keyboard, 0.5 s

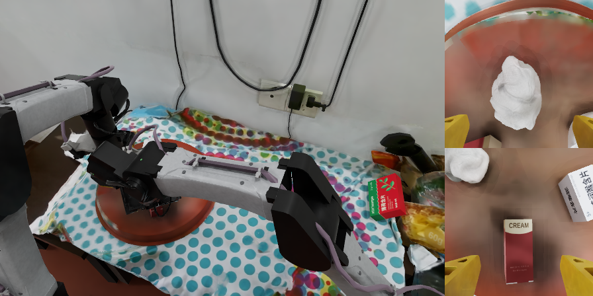R -163 573 364, -16 87 47, 94 -1 34, 63. L -260 578 446, 0 100 0, 14 0 99, 81. Camera 674, 0 75 66, 100 0 0

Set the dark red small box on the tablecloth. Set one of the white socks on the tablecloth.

R> a2 f25 w3 x1 L> f21 s1 x1
